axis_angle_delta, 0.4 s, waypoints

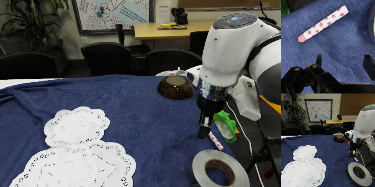R 428 -58 88, -3 -17 -99, 6 98 -17, 68. Camera 502 354 479, 27 -78 -56, -95 -32 -2

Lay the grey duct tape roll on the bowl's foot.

position: -5.6 6.6 -0.6; rotation: 0.97 -0.16 0.17 10.0; gripper: 6.8
